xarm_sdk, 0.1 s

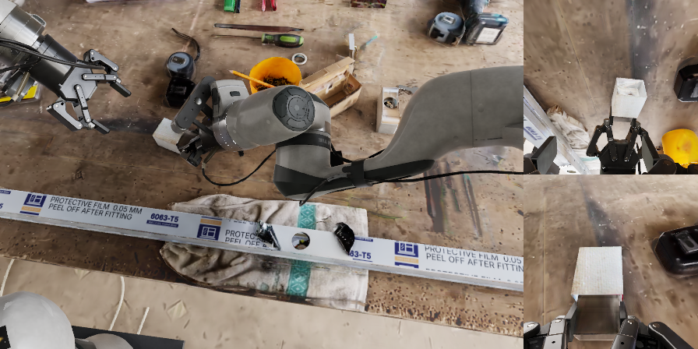R 476 250 21, 21 68 -70, 95 -31 -1, 45. L 458 361 139, -10 -57 -82, 98 -18 0, 89. Camera 77 7 698, 44 9 -89, 12 -99 -5
right.set_servo_cartesian([475.9, 250.3, 21.0, -178.9, -45.2, 71.0])
right.set_gripper_position(424)
left.set_servo_cartesian([458.5, 360.8, 138.8, 179.7, 35.2, 79.4])
left.set_gripper_position(850)

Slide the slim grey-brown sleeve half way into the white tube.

right.set_gripper_position(665)
left.set_servo_cartesian([462.9, 354.9, 131.5, 179.7, 35.2, 78.5])
left.set_gripper_position(848)
